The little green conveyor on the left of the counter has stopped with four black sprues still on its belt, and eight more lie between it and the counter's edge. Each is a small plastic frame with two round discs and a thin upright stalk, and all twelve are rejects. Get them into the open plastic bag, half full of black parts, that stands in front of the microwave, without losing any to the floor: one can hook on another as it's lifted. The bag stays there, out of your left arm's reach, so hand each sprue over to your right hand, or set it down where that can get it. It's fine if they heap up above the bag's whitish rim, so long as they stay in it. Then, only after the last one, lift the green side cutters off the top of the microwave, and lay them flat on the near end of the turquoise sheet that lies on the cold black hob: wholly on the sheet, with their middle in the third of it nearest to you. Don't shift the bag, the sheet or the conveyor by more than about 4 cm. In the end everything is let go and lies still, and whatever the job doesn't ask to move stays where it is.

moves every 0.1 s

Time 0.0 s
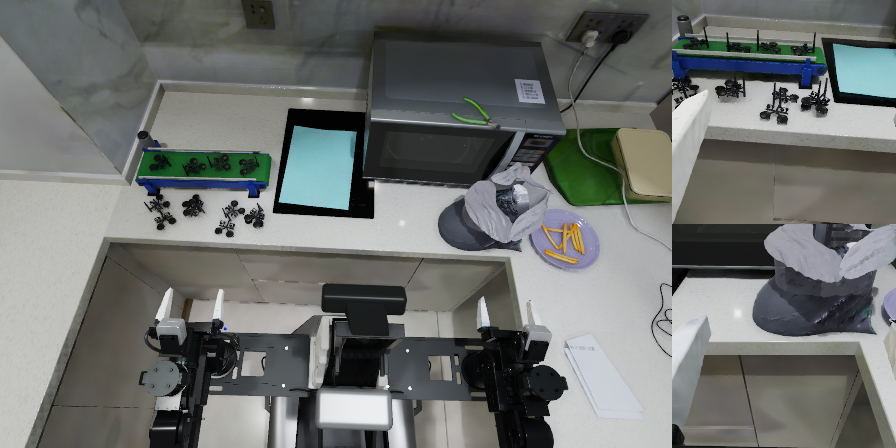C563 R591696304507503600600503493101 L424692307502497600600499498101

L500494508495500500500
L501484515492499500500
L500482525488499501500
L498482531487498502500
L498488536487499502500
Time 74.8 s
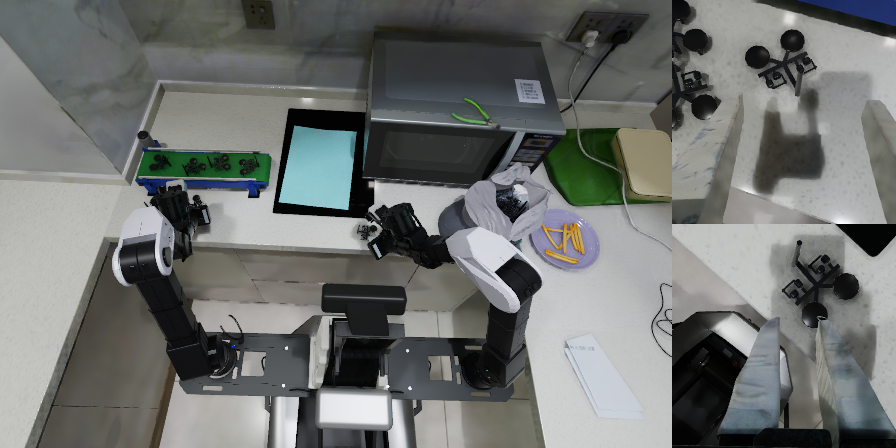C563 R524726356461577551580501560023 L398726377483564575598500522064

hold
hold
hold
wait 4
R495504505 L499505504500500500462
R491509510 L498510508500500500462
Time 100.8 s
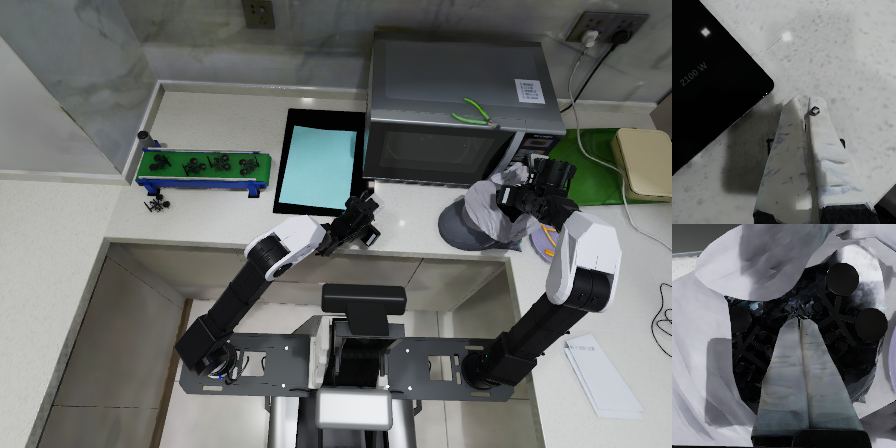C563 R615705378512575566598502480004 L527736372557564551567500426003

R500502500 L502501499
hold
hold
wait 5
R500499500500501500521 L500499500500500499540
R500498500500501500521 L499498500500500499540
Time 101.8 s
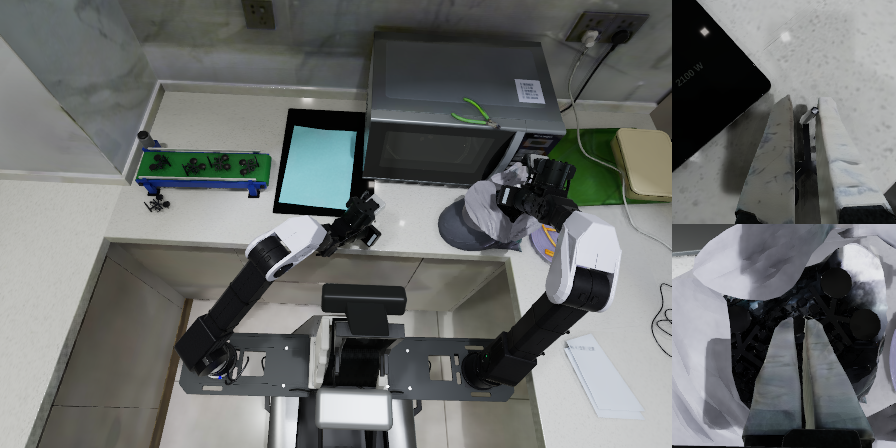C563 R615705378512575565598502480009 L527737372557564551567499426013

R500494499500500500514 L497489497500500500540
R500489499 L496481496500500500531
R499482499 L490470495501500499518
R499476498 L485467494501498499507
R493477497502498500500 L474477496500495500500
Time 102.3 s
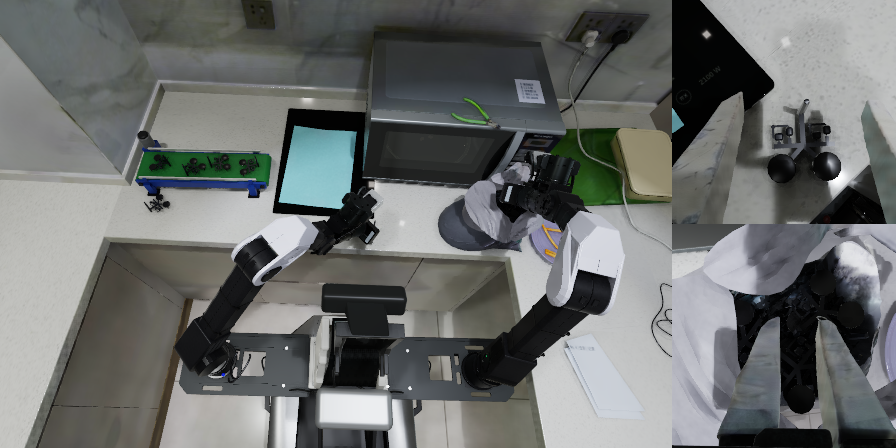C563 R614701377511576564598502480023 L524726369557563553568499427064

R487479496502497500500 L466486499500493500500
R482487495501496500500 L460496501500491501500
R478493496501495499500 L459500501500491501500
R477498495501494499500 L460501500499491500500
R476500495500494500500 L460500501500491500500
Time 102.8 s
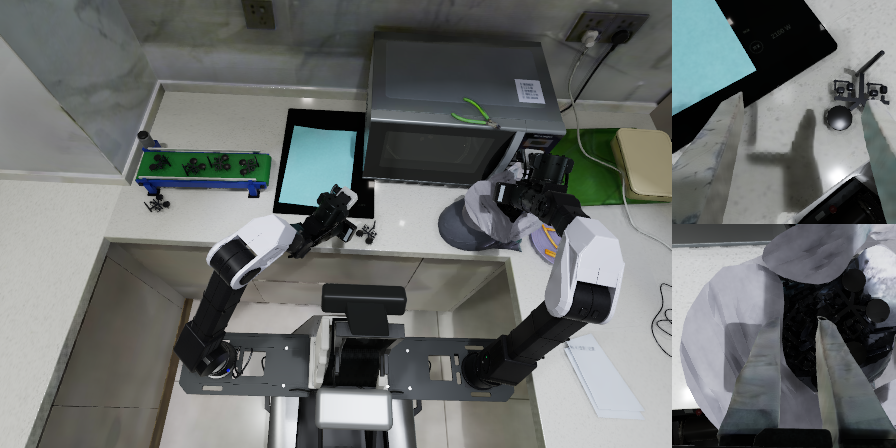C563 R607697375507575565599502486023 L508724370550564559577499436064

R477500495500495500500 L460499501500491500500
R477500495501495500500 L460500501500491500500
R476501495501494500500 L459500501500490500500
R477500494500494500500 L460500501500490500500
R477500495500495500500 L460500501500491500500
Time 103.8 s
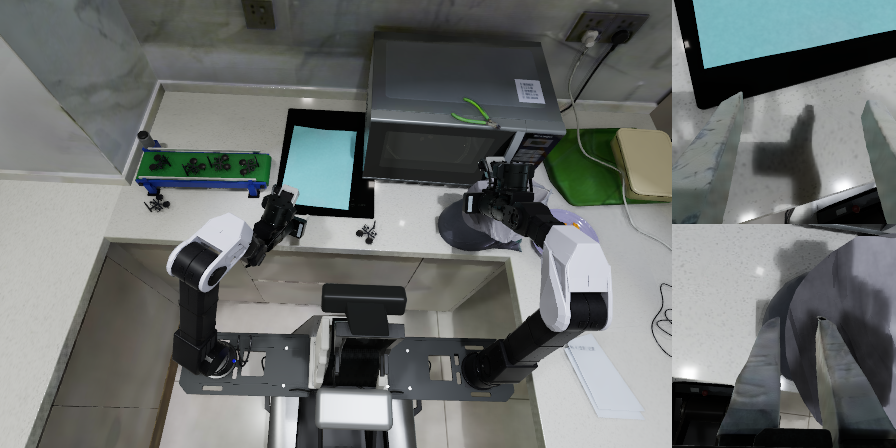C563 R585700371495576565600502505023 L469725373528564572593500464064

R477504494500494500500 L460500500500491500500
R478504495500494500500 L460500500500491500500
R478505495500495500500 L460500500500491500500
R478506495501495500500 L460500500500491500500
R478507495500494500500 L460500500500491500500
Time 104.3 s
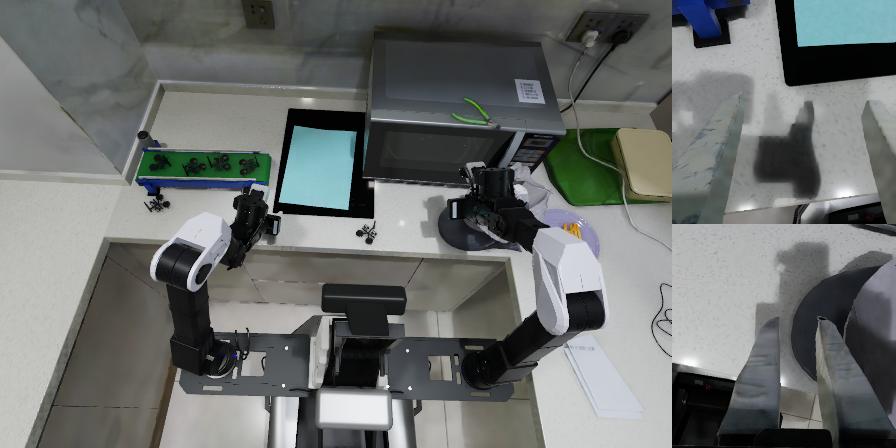C563 R575703370489575565599502514023 L450725374516564575598500479064

R478508494500494500500 L461500500500491500500
R479508496500495500500 L461500500500491500500
R479509495499495499500 L461500500500491500500
R479510495500495499500 L460500500500490500500
R479511495500494500500 L460500500500490500500
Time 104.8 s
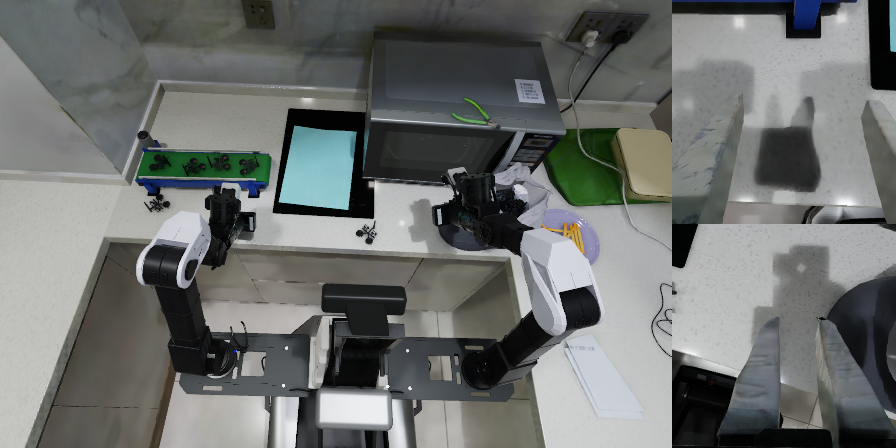C563 R566706368485575564597501522023 L433725375505564577600500493064

R480512494499494500500 L461500500500491500500
R480512495499495500500 L461500500500491500500
R479512495499495499500 L461501500500491500500
R479513495499494499500 L461501500500491500500
R480513495499494500500 L461500501500491500500
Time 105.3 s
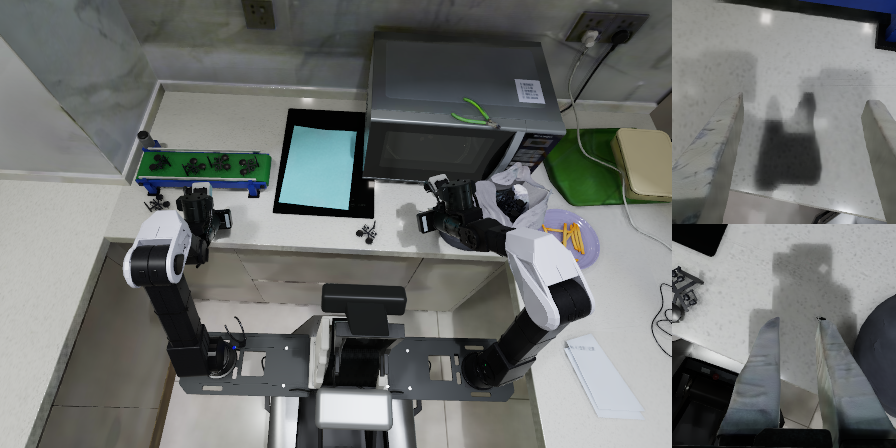C563 R556711366479575562595501532023 L413725375492564577599500510064

R480513495499495500500 L461500500500491500500
R480512495499495499500 L461501500500491500500
R479512495499494499500 L460501500500491500500
R480513495500494500500 L460501500500491500500
R480513495500495500500 L461500500500491500500
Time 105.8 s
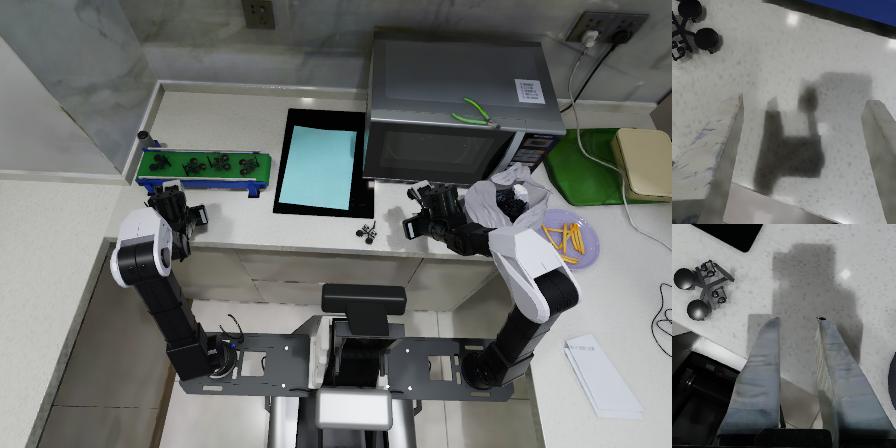C563 R548716365474575561592501539023 L396725376481564575597500524064

R480514494499495499500 L461500501500491500500
R479513494499494499500 L461500501500491500500
R480513494499494499500 L461501500500491500500
R481513495499495500500 L463501500500492500500
R488509496499497500500 L475501500500495500500
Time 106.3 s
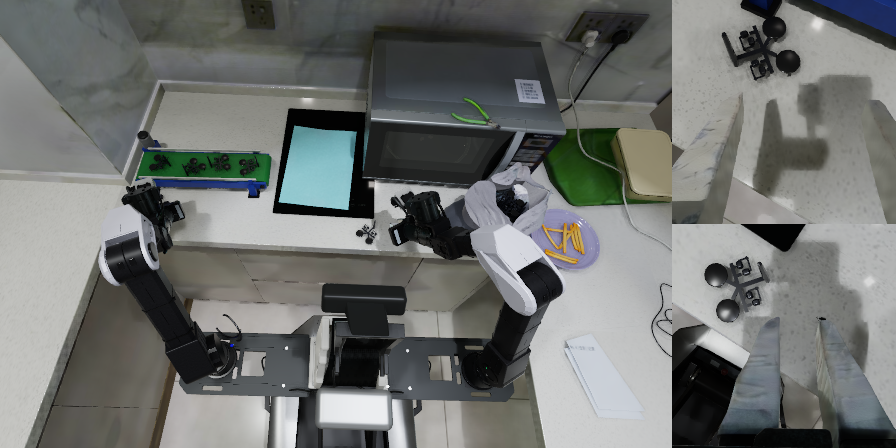C563 R538721363468576557588501547023 L377726377470564571592500539064

R490508496499497499500 L479500500500495500500
R489507497500497499500 L480500500500495500500
R488506497 L480500500501496500500
R490506497500497500500 L482500499500496500500
R492504498 L485501499500497500500
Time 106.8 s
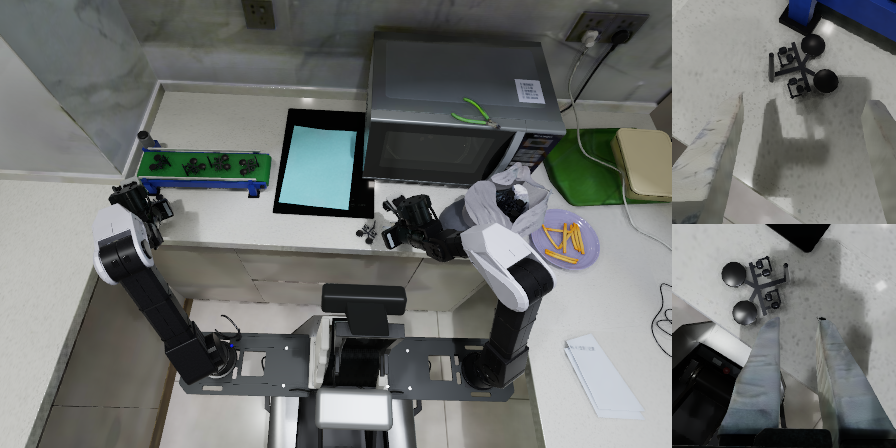C563 R534724362467576556586500551023 L369726378466564569589499545064

R495504498 L489500500500498500500
R495503499499499500500 L490500499500498500500
R495503499499498500500 L491500500500498500500
R495503499 L491500500500498500500
R494502499 L491501499500498500500
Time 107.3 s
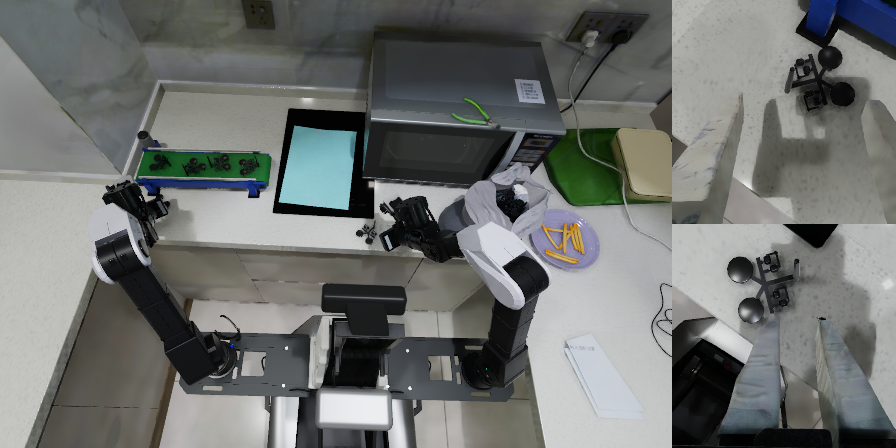C563 R533726362466577554585501552023 L365726378464564568588499547064

R495501499501499500500 L492500499
R496500500 L495500499
R498500500 L498500499
hold
hold
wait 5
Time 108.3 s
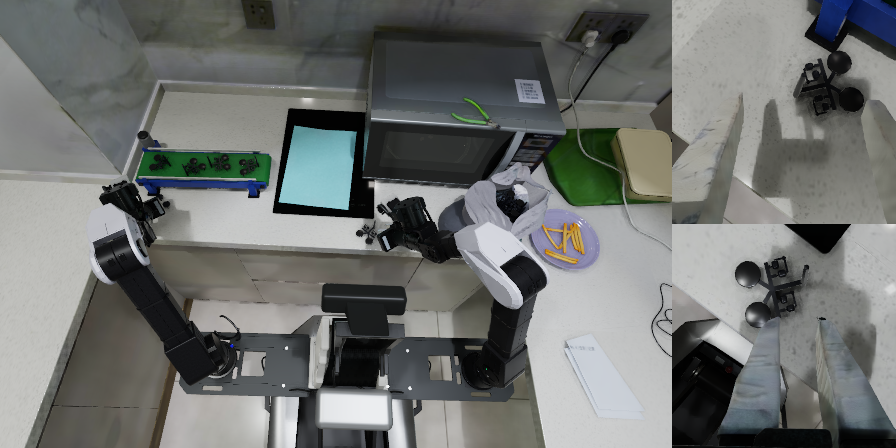C563 R531726362465576555584501553023 L363726378463564568587499549064

R497505504 L498505503500499500462
R495509509 L496511507500499500462
R493515512 L494517510500500500476
R492517513 L494516511500500500495
R495514509 L496511507
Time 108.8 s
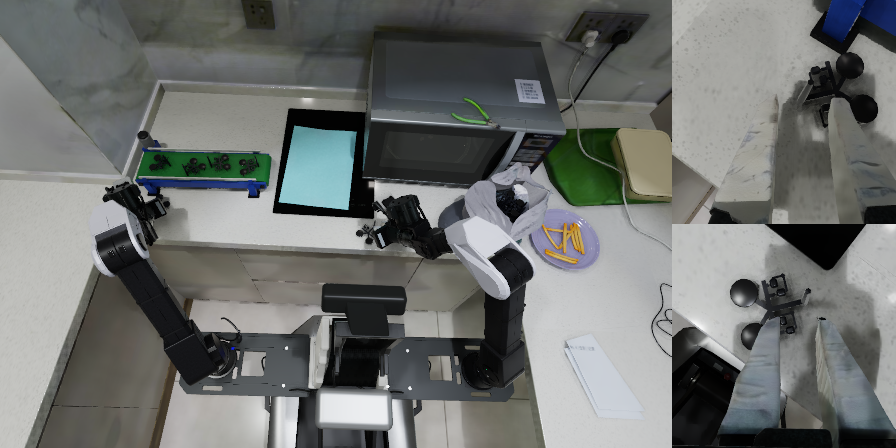C563 R529729365464576555584501553023 L361731381463564567587499549027

R496512508 L497508506
R496510508 L496507507
R496508508 L496507507
R498509506 L497507505
R499506505 L498504504
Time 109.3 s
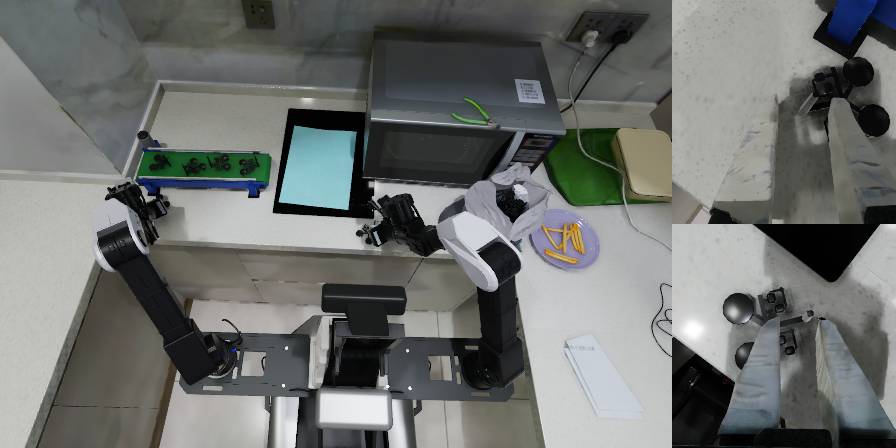C563 R527734369465576554584501553023 L359735383463565567587499549027

R498505505 L498503504
R497505505 L498504505
R497505506 L498506505
R498505505 L499505504
R499503503 L499502503
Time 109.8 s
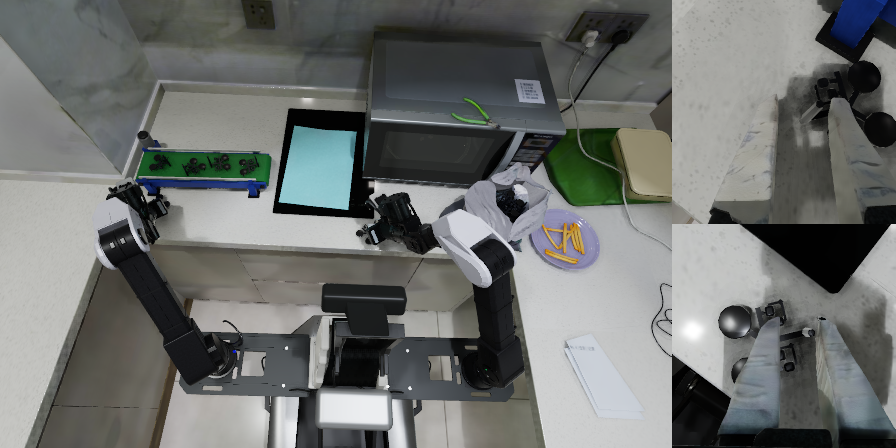C563 R525736371465576554584501553023 L359738385463564567587499549027

R500502501
hold
hold
hold
R501500501500500499477 L500500500500500500473
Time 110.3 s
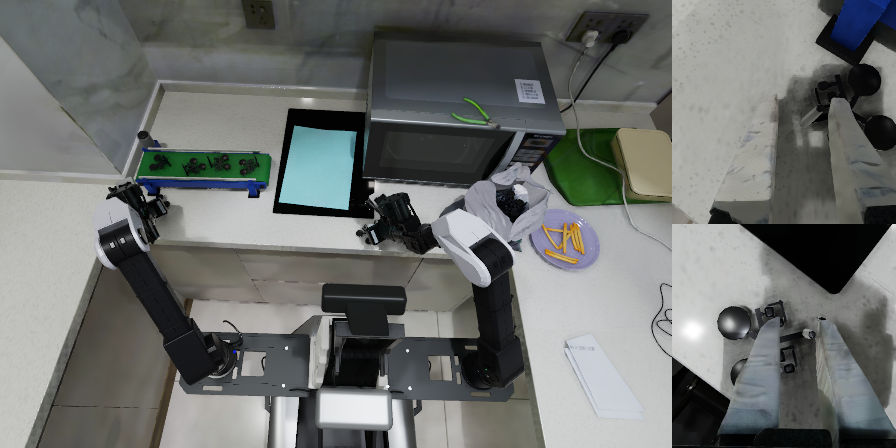C563 R525736371465576554584501554017 L358738385462564567587499549020

R501500501500500499477 L501500500500500500473
R500499501500500500490 L501500500500500500487
hold
hold
hold
R500493500 L500491500
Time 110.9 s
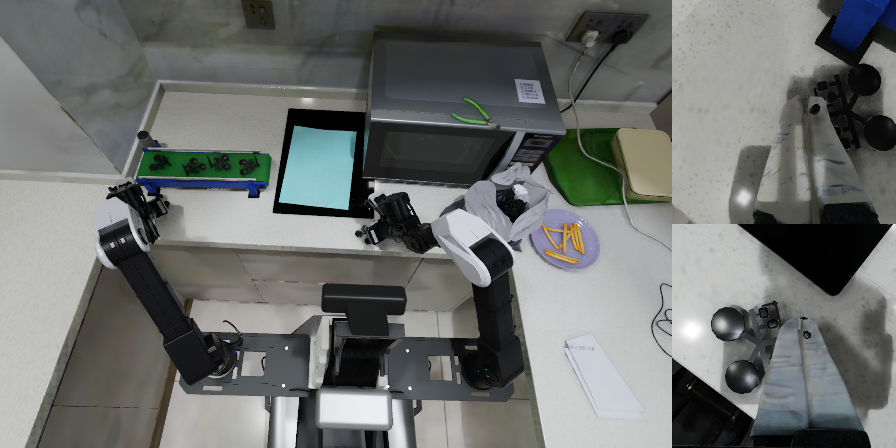C563 R525736371465577554584500554004 L358737385462564567587499549004

R500487500 L500482500
R500479500 L499471501
R499472502 L499464502
R499472502 L499466501
R499475502 L499471501
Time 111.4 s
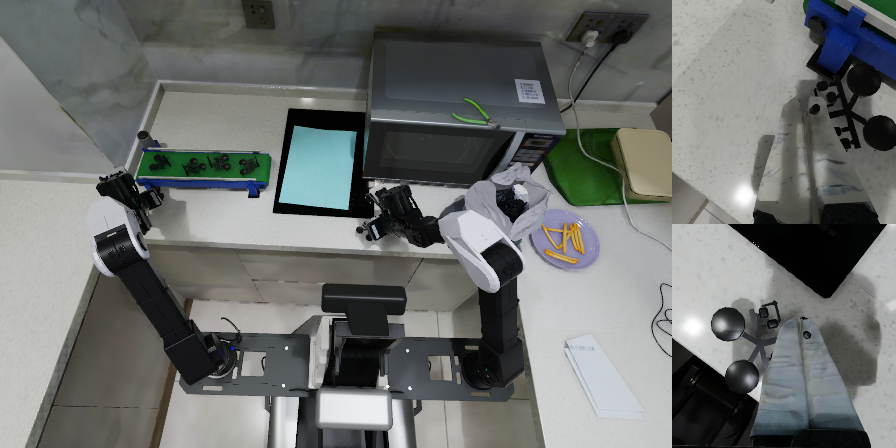C563 R525729371466577553584500554004 L359725385463564567587499549004

R500485501 L499484500
R500492501 L499494500
R501497500
hold
hold
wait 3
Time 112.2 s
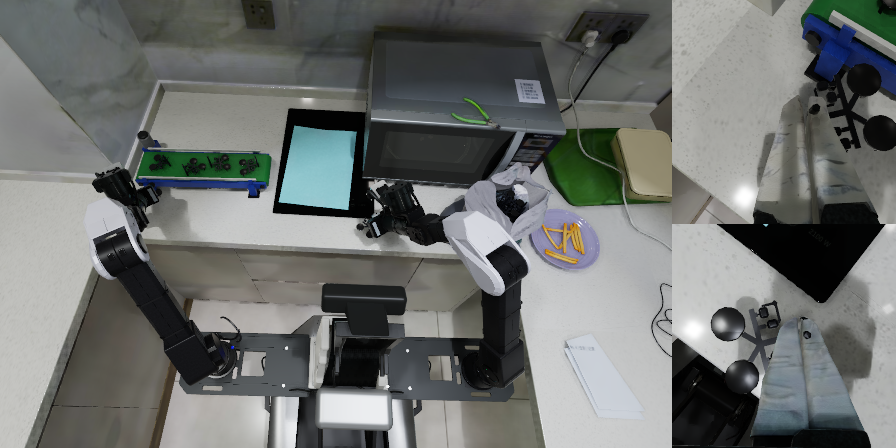C563 R525725371465576554584500554004 L359722385462564567587499550004

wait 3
R505496501500501500497 L510500500500503500497
R511492501500502500497 L520501499500506500497
R517486502500504500497 L531501498500508500497
R520482502501505500497 L538501499500509500497
R521481502501505500497 L540501499500510501497
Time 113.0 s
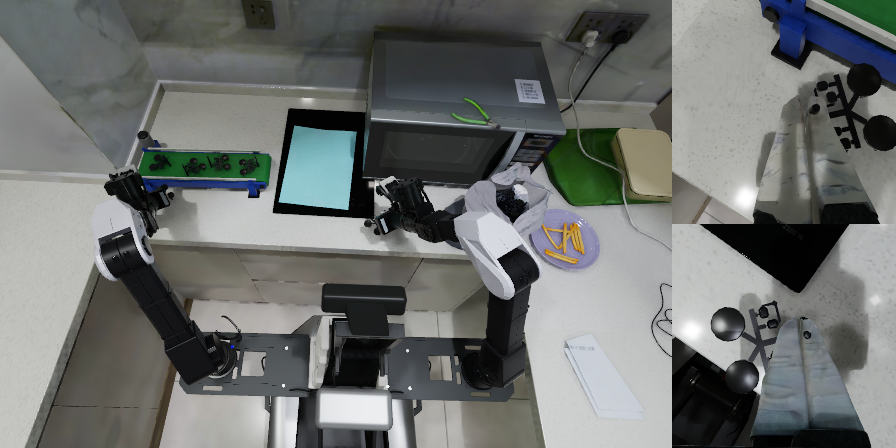C563 R531722371468577555586500550004 L367723384468564570591500542003

R522481502501505500497 L540501498500510501497
R522481502501505500497 L540502497500510500497
R522480502501505501497 L540501498500511500497
R521480502501505501497 L539501498500511500497
R522481502501505500497 L539501498500510500497
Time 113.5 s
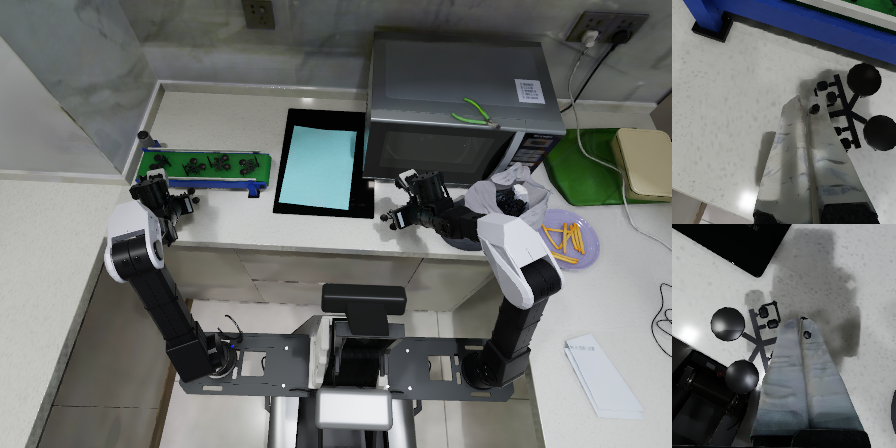C563 R543714371474577557591500542004 L387724383481564575597500525003

R521481502501505500497 L539501497500510500497
R521480502501505500497 L539501497500510500497
R521480502501505500497 L539501498500510500497
R521480503502505500497 L540501498500510500497
R521480503502505501497 L540501497500510500497
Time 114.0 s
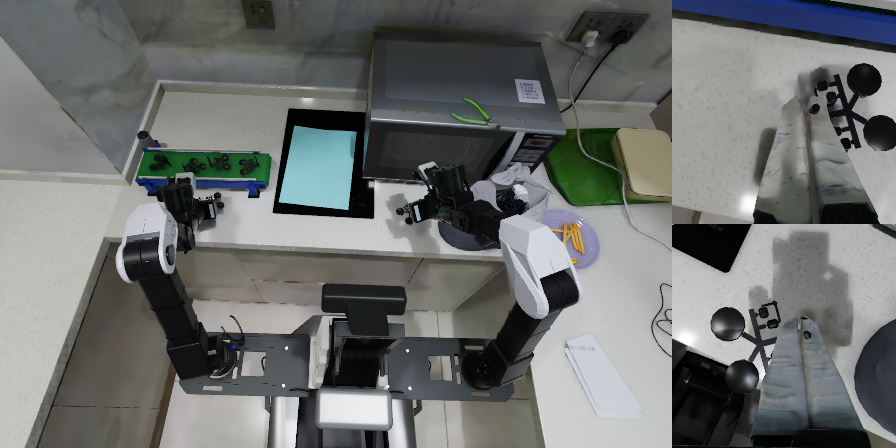C563 R553706371479578559594499535004 L405724382493564577600500509003

R522481502501505500497 L539501497500510500497
R522481502501505500497 L539501497501510500497
R521481502501505500497 L539501497501510500497
R522482502501505500497 L539502497500510500497
R523483503502505500497 L539501497500510500497
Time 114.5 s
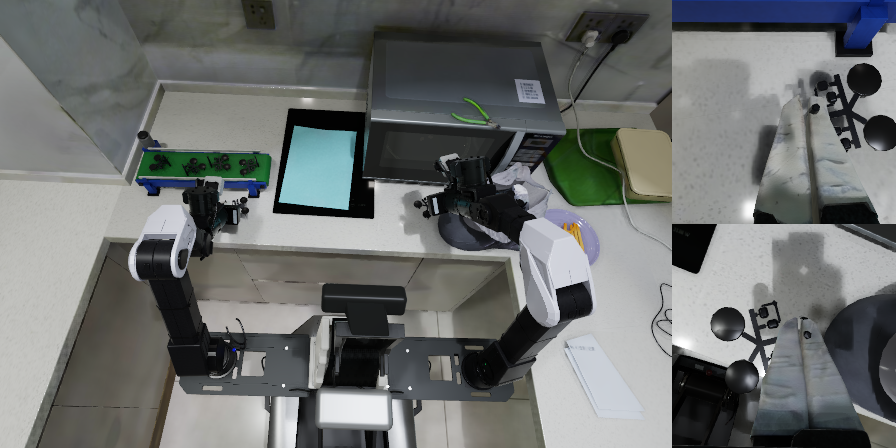C563 R564698372485578561596498527004 L424725380506564577600501492003

R524485503501505500497 L539501497500510500497
R525486502501506500497 L539501497500510500497
R525488502501506501497 L539501497500510500497
R526490502501505500497 L539501497500510500497
R527492502501505500497 L539501497501510500497
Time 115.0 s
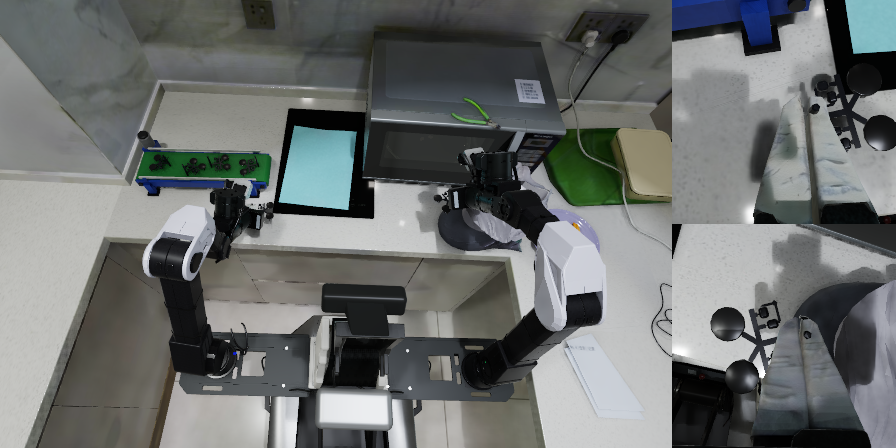C563 R576693372490577563598497519004 L442726378518564575597501476003

R527494502501505500497 L539501497501510500497
R527496501500505500497 L538502496500510500497
R527496501500506500497 L538503496499510500497
R527497502501506500497 L538502497500510500497
R527497502501505500497 L539501498501510500497
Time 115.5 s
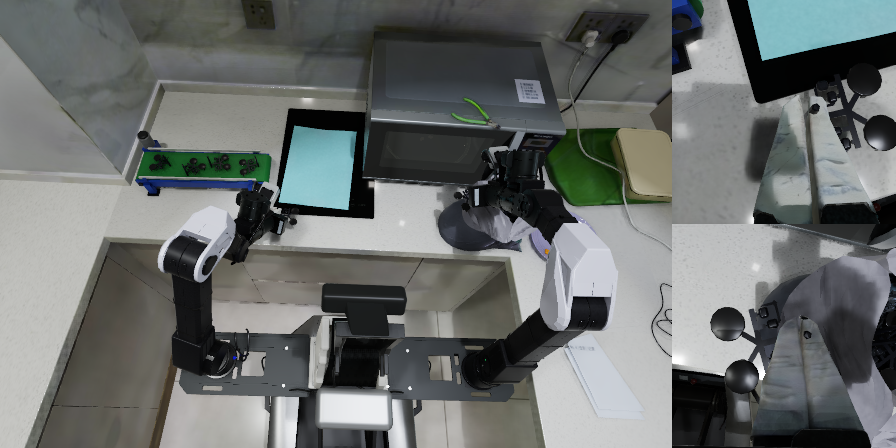C563 R587692372495577564599497511004 L458727376529564571592501461003

R528498501500505500497 L539502497500510500497
R528498502500505500497 L539502497500510500497
R527498502500505500497 L539501497500509500497
R527498502500506500497 L539502497500510500497
R527499502500506500497 L539501497500510500497
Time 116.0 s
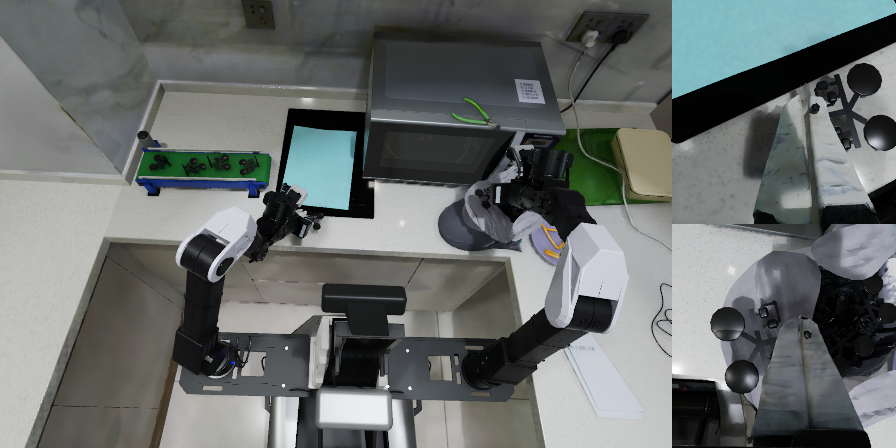C563 R601690372501576565600496502004 L478728375541564565584501446003

R528500502500505500497 L538502497500510500497
R528500502500505500497 L539502497500510500497
R528500502500505500497 L539502497500510500497
R527502502500505500497 L539502497500510500497
R527504502500505500497 L539501497500510500497
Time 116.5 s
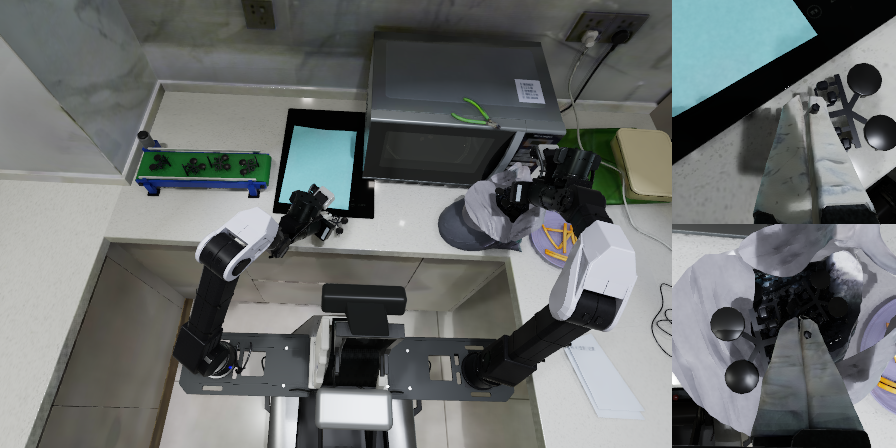C563 R613689372506576565600496495004 L494729373549564559576501435003

R522513502500504500497 L538503496500509500497
R517519502500504500497 L537505496501508500497
R509517500 L524505497500506500497
R503517500 L519507498500504500497
R501516501 L518508499
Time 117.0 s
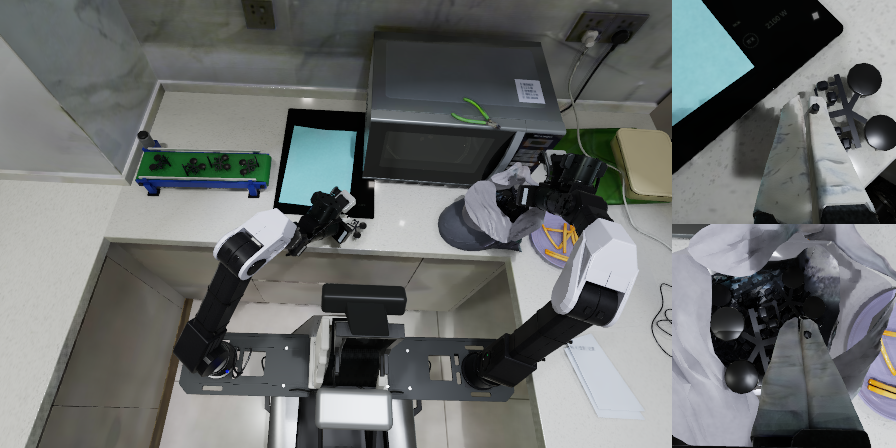C563 R620695373510575565599495490004 L508732372556564553568502426003

R500516500 L519508498500502500497
R500514500 L517507497
R500511500 L512505499
R500510500 L509505499
R500509500 L508505498500501500497
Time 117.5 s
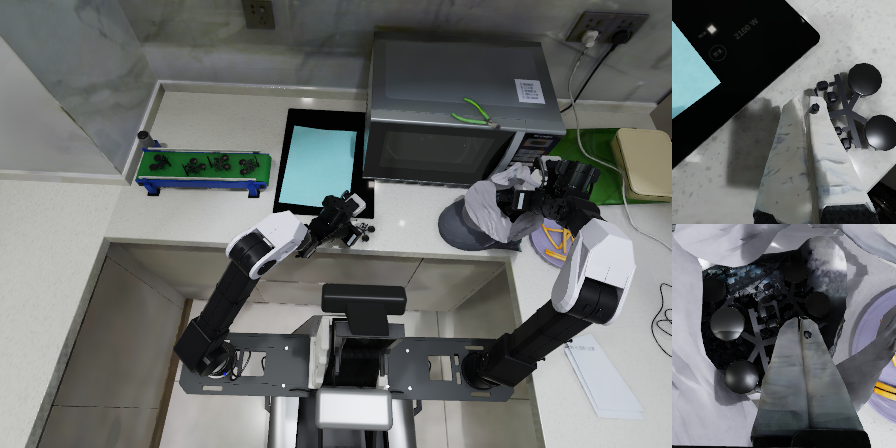C563 R620700373510575565599495490004 L514735371557564551566502425003

R500508500 L508504498
R500509500 L508503499
R499510499 L508504499
R499511498 L506503499
R499511498497499501497 L504501499
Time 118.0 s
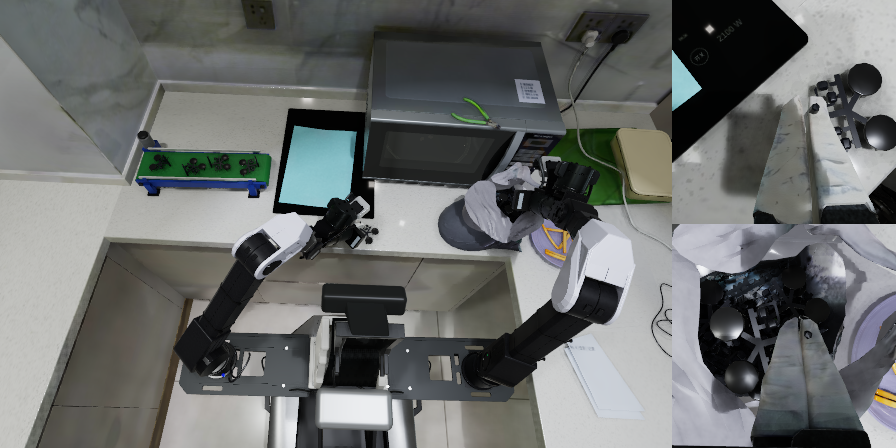C563 R620700374510573567599495491004 L517737370557565551566502425003

R498510497497499501497 L502499500
R498510497497500501497
R499510497496500501497
R499510497496500501497
R499509498497500501497
